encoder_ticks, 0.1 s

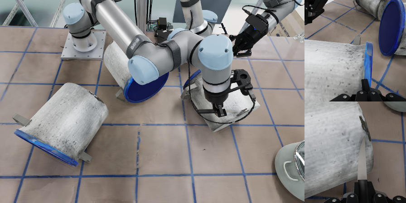R joints 126 -45 48 -108 -73 -57, 587 291 241, 4 38 -92, 99 7 7, 17. L joints -23 -62 -129 -114 52 134, 333 382 260, 39 -66 -65, -84 -55 5, 0. Camera 867 4 795, -49 6 -87, 2 100 6
3477,1535,2597,821,1215,1395,17,1784,1348,581,749,2636,3576,0

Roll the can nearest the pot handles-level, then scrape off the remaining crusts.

3475,1574,2532,850,1215,1393,0,1784,1348,581,749,2636,3576,0
